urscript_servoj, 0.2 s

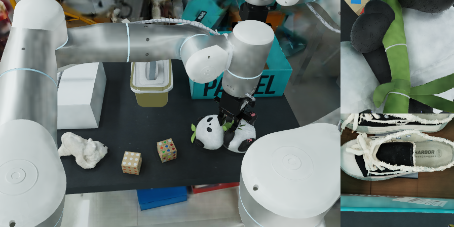R joints -99 66 6 80 -83 -3 103, 857 -338 259, 2 -1 -100, 5 -100 1, 84. L joints 109 11 -10 93 87 9 -124, 598 -241 128, 0 0 -100, -72 -69 0, 37. Camera 47 -20 870, 64 -3 -77, -5 -100 0
servoj([-1.7308, 1.1590, 0.1082, 1.3876, -1.4521, -0.0468, 1.7938]) # right
rq_move(0) # right
servoj([1.9019, 0.1992, -0.1700, 1.6180, 1.5187, 0.1529, -2.1702]) # left
rq_move(145) # left

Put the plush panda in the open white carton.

servoj([1.9088, 0.1942, -0.1570, 1.6128, 1.5191, 0.1711, -2.1679]) # left
